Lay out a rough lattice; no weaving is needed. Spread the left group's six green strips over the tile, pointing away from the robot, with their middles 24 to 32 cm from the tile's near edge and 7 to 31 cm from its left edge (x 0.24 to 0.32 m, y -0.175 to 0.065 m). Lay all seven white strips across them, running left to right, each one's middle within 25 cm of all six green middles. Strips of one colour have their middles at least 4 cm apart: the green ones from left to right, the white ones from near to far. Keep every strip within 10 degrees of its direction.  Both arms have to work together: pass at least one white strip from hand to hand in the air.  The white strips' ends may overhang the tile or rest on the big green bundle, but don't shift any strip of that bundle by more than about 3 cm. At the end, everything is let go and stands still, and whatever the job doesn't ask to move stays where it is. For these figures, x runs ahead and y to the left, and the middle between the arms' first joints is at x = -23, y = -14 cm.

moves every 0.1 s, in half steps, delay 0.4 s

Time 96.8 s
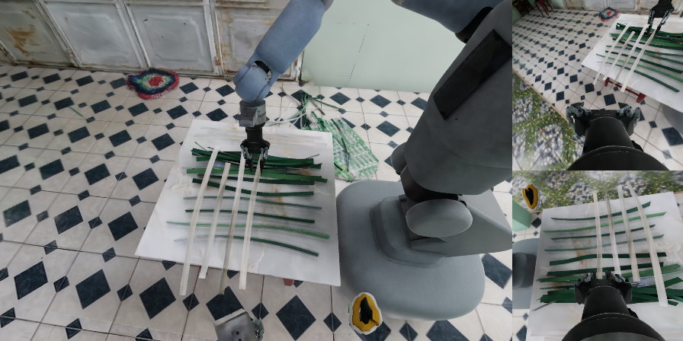C553 R501669374505595469402511519029e554540437 L479644260464586535588519544103e590550214

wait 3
R500488500
R500474500
R500450502
R501436504500502502500
R522450514501516504500
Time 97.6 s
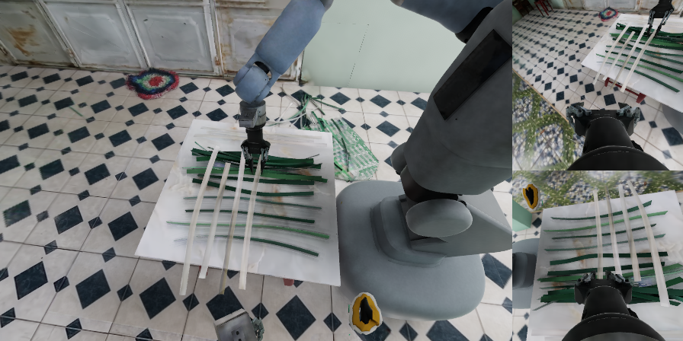C553 R502669374505595469403512519030e554540437 L479644260464586535588519544103e590550214

R543474522501530504500
R577492536500542502500
R592494540499550504500e572478588
R606496547501556504500e581480585
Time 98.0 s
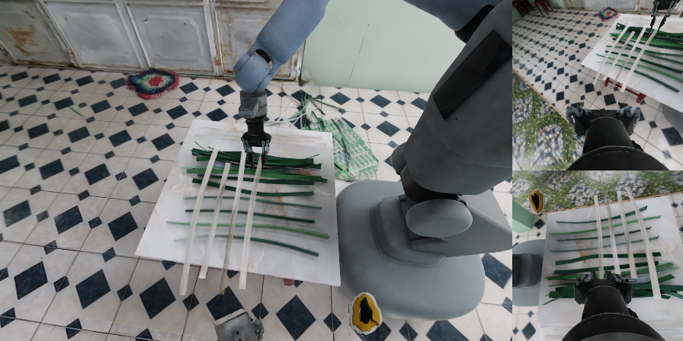C553 R502660376503595470403511522030e558534440 L479644260464586535588519544103e590550214

R609496549504556503500
R611498550502556502500
R608496547501554504500
R608502547501556504500e576504552
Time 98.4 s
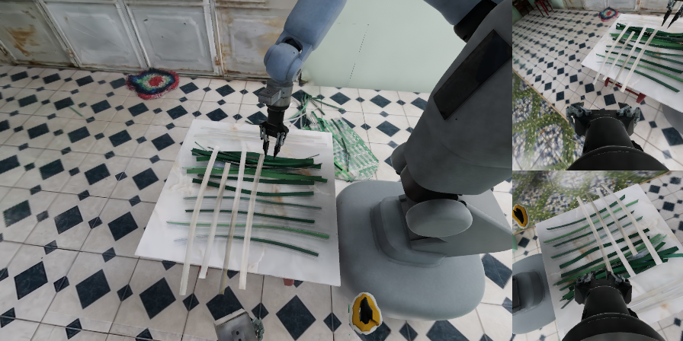C553 R515658384489595472417507555030e570531456 L479644260464586535588519544103e590550214

R606508547501556504500e571514545
R605520551502556502500
R602530546500556502500
R595536539500550502500
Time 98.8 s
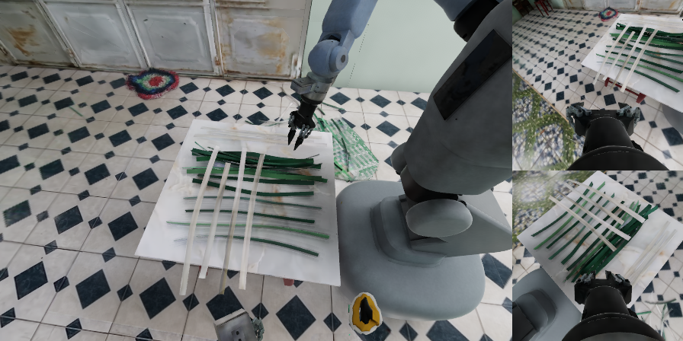C553 R534658396475595481448503585030e587532472 L479644260464586535588519544103e590550214

R585536535500544500500e540558525
R568530528500534500500e533550520
R553522521500526500500
R534514512500518500500
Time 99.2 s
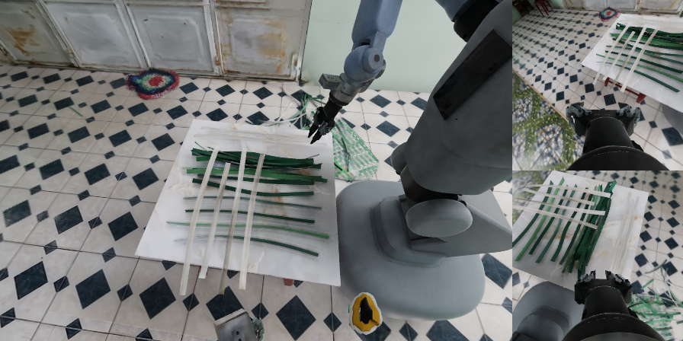C553 R553663407466594495487500599030e599538480 L479644260464586535588519544103e590550214

R525510508500512500500
R511504504
R506500501
hold
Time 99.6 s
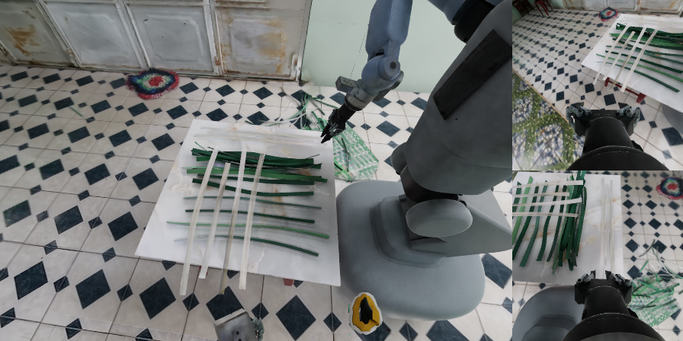C553 R564668413465594504510500599030e605547483 L479644260464586535588519544103e590550214

hold
R500512500
R502524500
R502532500
